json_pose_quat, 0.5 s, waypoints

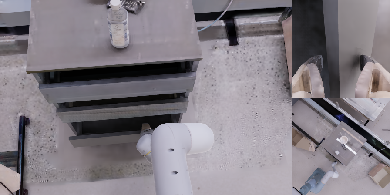R 635 -111 175, 60 -1 -80, -80 2 -60, 62. Camera 137 -60 1708, 41 -4 -91, -11 -99 0
{"arm": {"position": [0.635, -0.111, 0.175], "rotation": [0.223, -0.664, 0.678, -0.223], "gripper": 0.062}}

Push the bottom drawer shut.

{"arm": {"position": [0.691, -0.111, 0.180], "rotation": [0.227, -0.664, 0.674, -0.233], "gripper": 0.061}}
